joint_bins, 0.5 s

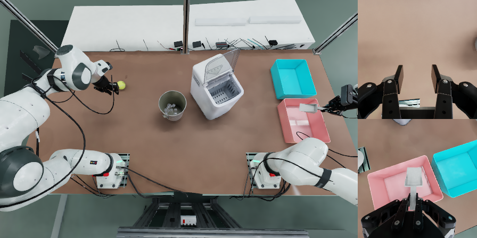R joints 42 -60 -85 -128 -47 106 -85, 322 -877 194, 9 25 -96, 93 -37 -1, 19. L joints -4 -21 -1 -144 -9 122 0, 413 457 273, 0 -12 -99, -1 -99 12, 45. Camera -31 43 1066, 32 1 -95, 0 -100 -1

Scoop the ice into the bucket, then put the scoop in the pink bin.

128 130 128 128 129 129 128 1 128 128 128 128 128 128 128 128
